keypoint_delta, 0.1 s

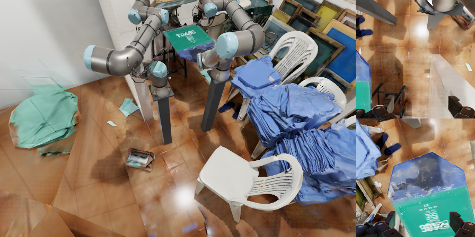R 189 714 1357, 8 92 38, -99 12 -8, 88. L -199 732 1201, 1 98 22, -89 11 -45, 88. Camera 999, 0 83 56, 100 0 0

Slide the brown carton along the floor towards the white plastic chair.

R489519488505499495504501500 L491516493506503493503501497
